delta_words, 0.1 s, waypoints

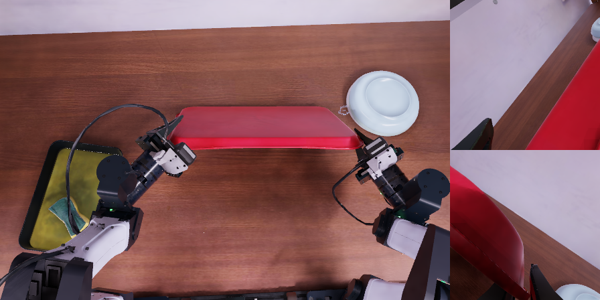R 278 733 321, -48 7 88, 79 -41 46, 8. L -80 701 322, 63 5 78, 61 59 -53, 46. Camera 902, 0 93 37, 100 0 0

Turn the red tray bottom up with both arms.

R right 16 away 6 cw 5 close 8 L left 6 up 18 near 9 tipaway 13 ccw 8 tipleft 19 open 1
